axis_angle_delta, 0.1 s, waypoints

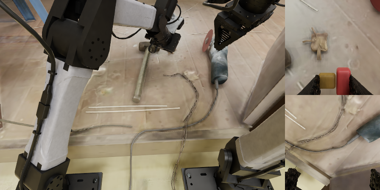R 282 -234 244, 16 12 -98, 60 -80 0, 79. L 499 -139 77, 50 -41 -76, -61 -79 3, 31. Camera -78 -10 483, 63 0 -78, -4 -100 -3

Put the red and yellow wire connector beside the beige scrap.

right position: 0.0 0.0 0.0; rotation: 0.08 0.26 -0.96 0.3; gripper: 8.0
left position: 0.4 -1.7 -2.2; rotation: 0.79 0.15 0.60 1.8; gripper: 0.0
